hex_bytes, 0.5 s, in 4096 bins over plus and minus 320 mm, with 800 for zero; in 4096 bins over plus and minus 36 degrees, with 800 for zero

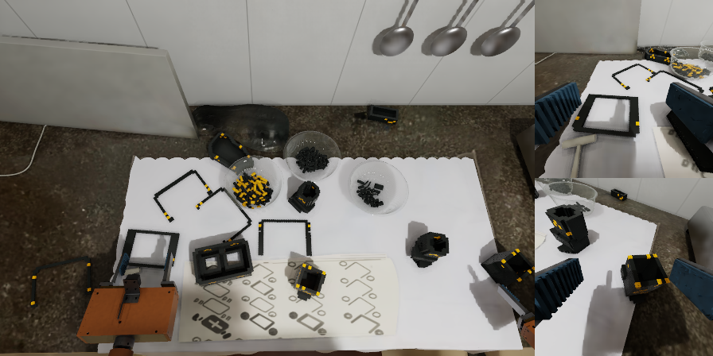R 564 683 39, -19 57 80, 93 -16 34, 88. L -257 686 88, -3 38 93, 100 3 2, 88. Camera 798, 1 92 38, 100 -1 0

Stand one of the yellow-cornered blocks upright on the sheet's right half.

80B8648259107277F3000802800800800800800000
